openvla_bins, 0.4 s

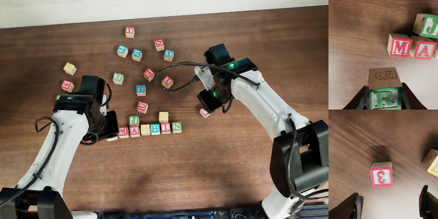R 151 -25 867, -9 27 96, 84 -50 22, 59. L -167 71 829, 11 32 94, 96 -27 -2, 31. Camera 902, -4 -34 -94

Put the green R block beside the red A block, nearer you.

145 116 133 128 147 164 149 155 151 125 124 135 148 0
